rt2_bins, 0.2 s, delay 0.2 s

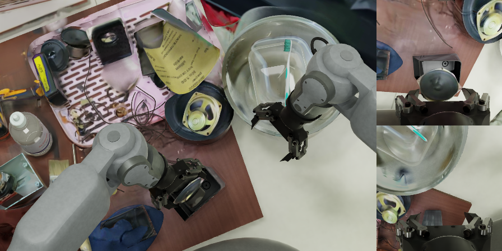R 362 -252 163, -6 31 -95, -94 -34 -5, 88. L 332 -68 113, -24 -35 -91, 33 -91 26, 84. Camera 146 8 1365, 25 -10 -96, -36 -93 0

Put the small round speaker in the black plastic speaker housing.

0 128 128 128 128 128 128 23 129 127 124 128 128 128 97
